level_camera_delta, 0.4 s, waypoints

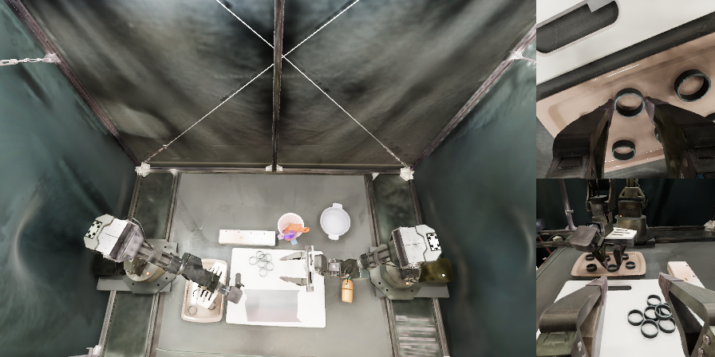R 53 1085 196, -100 1 1, 1 0 100, 53. L -196 1215 153, -1 100 1, -37 0 -93, 31. Camera 1234, 0 89 45, 100 0 0

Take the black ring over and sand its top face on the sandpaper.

R501500499499500500499 L500480500500499500490
